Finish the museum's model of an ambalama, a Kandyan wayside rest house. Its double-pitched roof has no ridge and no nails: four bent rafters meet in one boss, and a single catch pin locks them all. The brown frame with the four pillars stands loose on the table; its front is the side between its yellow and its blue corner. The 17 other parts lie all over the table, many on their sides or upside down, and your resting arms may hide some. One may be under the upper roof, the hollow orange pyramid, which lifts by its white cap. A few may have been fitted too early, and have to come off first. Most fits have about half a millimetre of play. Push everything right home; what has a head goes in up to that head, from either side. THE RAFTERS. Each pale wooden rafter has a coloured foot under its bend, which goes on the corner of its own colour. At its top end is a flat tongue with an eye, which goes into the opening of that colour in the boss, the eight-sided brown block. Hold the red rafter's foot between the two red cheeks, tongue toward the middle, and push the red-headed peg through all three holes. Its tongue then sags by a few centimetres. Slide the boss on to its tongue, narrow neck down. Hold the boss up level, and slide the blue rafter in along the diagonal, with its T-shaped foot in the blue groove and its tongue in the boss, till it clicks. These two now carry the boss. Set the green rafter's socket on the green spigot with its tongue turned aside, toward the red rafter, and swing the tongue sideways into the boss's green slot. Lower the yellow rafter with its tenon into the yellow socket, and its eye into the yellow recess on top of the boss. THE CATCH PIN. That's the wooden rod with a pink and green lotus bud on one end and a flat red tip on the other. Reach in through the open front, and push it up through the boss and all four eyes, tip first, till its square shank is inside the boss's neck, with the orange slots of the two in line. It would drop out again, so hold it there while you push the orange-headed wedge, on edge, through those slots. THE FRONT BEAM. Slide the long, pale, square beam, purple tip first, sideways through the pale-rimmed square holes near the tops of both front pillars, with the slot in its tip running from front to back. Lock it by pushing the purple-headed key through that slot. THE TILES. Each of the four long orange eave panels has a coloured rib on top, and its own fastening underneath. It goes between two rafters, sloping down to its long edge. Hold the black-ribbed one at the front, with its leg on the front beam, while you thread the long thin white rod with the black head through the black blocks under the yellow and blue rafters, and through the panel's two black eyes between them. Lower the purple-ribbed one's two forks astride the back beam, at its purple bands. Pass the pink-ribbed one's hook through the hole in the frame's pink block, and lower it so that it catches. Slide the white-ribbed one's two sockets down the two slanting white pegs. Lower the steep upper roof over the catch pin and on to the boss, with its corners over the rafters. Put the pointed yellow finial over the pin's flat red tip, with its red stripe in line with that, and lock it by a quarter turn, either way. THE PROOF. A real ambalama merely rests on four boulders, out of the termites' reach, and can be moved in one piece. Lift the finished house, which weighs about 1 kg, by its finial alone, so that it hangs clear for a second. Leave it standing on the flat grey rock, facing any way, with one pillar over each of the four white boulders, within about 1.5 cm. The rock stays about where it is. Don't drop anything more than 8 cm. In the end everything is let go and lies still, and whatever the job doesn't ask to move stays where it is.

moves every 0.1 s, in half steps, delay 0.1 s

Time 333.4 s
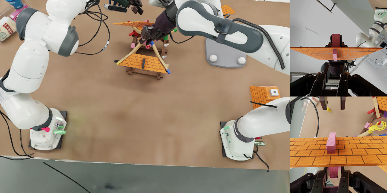C569 R500695385440580492573559536030e624632306 L497682414552485416573559535026e413664373

hold
L504500483
L512498467
L518496456
L518498462
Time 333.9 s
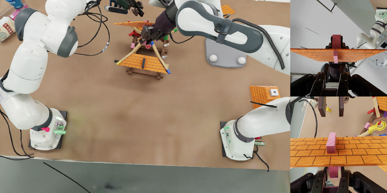C569 R500695385440580492573559536030e624632306 L498682410552485416573559535026e413662370

L508500481
L506500485
L509498482
L512498480
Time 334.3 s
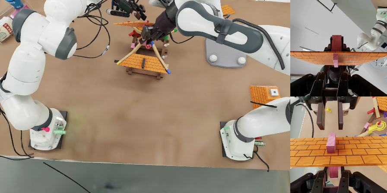C569 R500695385440580492573559536030e624632305 L501681405552485416573559535026e414659366

L510498484
L507500489
L507500489
L508500488
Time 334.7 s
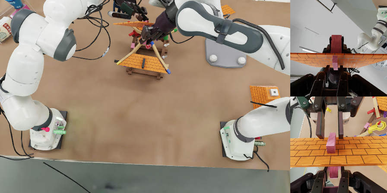C569 R500695385440580492573558536030e624632305 L502681402552485416573559535026e414658364

L507498489
L507498489
L504500492500498500473
L500502497500498500473
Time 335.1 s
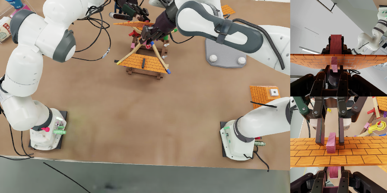C569 R500695385440580492573558536030e624632305 L504681400552485416573559535026e414657363

L498500501500498500477
L498500501500500500486
L500500500500500500489
L500500500500500500489
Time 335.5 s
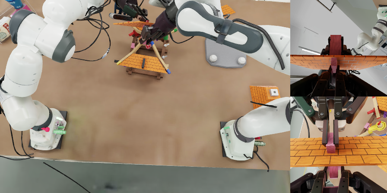C569 R500695385440580492573558536030e624632305 L504681399553485416573559536011e414656362

L500500500500500500489
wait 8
R500498500500500500514
R500498500500500500514
R500498500500500500514
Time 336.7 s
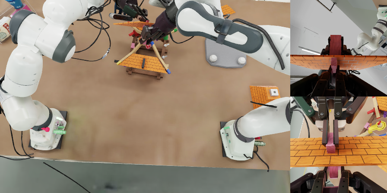C569 R500695385440580492573558536033e624632305 L504681399553485416573559536011e414656362

R500498503500500500507
R500500503
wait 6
R513480503
R525464502
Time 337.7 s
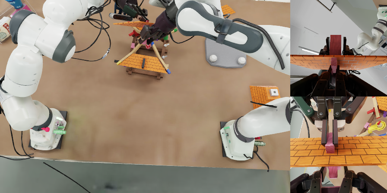C569 R501695386440580492573558536043e624632305 L504681399553485416573559536011e414656362

R543444501
R548440502
R539448504
R533458502
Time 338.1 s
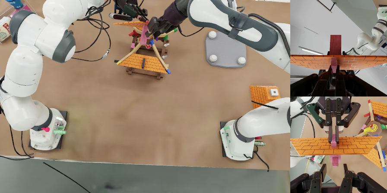C569 R508685387440580492573559536043e627632301 L504681399553485416573559536011e414656362

R514480499
R506494498
hold
hold
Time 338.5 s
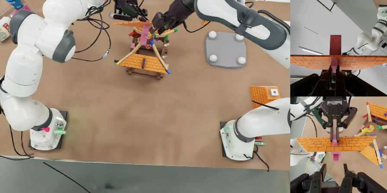C569 R512680387440580492573558536043e628632300 L504681399553485416573559536011e414656362

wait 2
L481506502507494499490
L465512505514490501490
L430528509527478504490
L412542513535472505490
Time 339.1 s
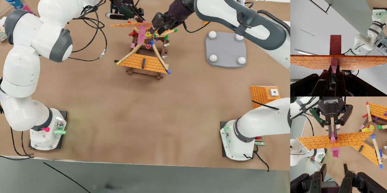C569 R512680387440580492573558536043e628632300 L499683401558492419570556544011e411652359

L407564517538468505490
L418576520537470504490
L438592525535472505490
L445596527534472503490
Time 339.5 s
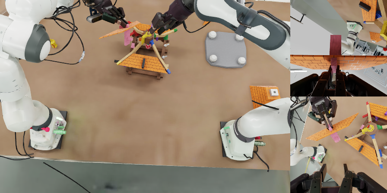C569 R512680387440580492573558536043e628632300 L481697407574515435555542572011e398640350

L454600532531474503490
L460602533528476503490
L471604540528478503490
L477602545528478503490
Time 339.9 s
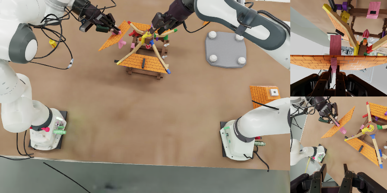C569 R512680387440580492573558536043e628632300 L471719415584530455539524589011e392637346

L484604550525478502490
L488604551524480501490
L503588544521484501490
L513572538516486500490
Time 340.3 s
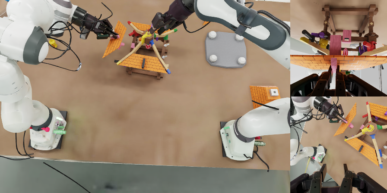C569 R512680387440580492573558536043e628632300 L467741425589539475524507597011e399640348

L527542524510492500490
L530526514506496501490
L526508510
L519504505
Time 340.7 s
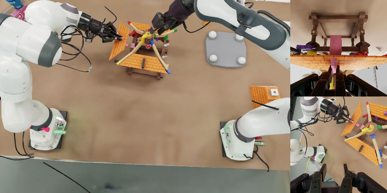C569 R512680387440580492573558536043e628632300 L472750429589541482520501598011e407644350

L508502501e497498500
Le493496501
L500496503
L498496501
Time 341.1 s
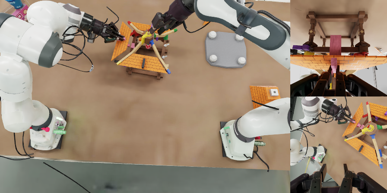C569 R512680387440580492573558536043e628632300 L474750429589541482519501598011e408645350

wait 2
L502498499502498499490
L502500496
L508500494
L512500495
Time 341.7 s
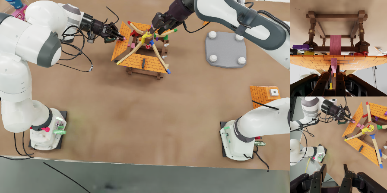C569 R512680387440580492573558536043e628632300 L474750429590541483519500598011e407644349

L513498500
L511500501
L513500500
L512500498
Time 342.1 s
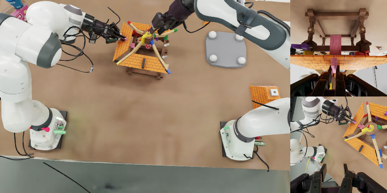C569 R512680387440580492573558536043e628632300 L476750428590541483519500598011e407644349

L512500498
L513500500
L511500501
L513500500
